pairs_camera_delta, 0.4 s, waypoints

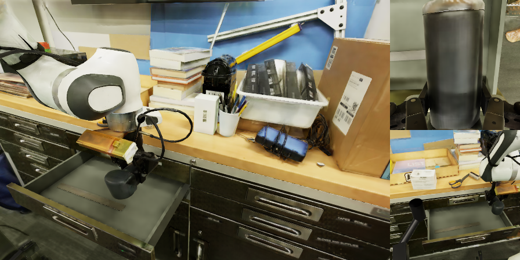R -180 136 566, -4 89 46, 92 21 -33, 59. Camera 329, 3 -88 -47

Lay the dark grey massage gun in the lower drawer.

position x=+2 y=+90 z=+52 rotation rx=+1.2 ry=-0.9 rz=-0.9 grip=-40
